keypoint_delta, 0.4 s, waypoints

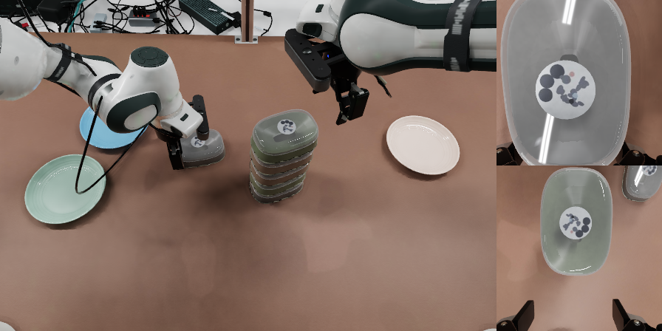R 171 531 454, 0 100 -1, -41 1 91, 88. L -187 801 507, 0 100 0, 20 0 -98, 88. Camera 802, 1 86 51, 100 -1 0

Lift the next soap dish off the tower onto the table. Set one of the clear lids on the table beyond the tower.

R486565497496500499506499503 L494484496501500495497500503
